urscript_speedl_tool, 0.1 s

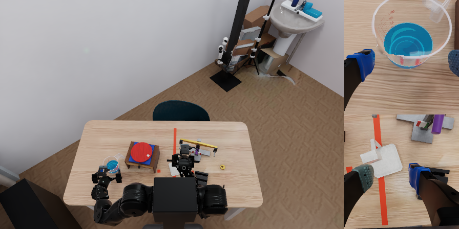R 48 1087 451, 4 87 49, 100 -1 -6, 47. L -380 1212 435, -1 57 82, 100 -1 2, 95. Camera 1279, -1 82 57, 100 1 0

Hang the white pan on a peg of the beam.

speedl(in_tool([-0.024, 0.081, 0.000, 0.08, 0.06, 0.00]), a=5) # right
rq_move(126) # right
speedl(in_tool([-0.006, -0.011, -0.047, 0.05, 0.08, -0.06]), a=5) # left
rq_move(0) # left
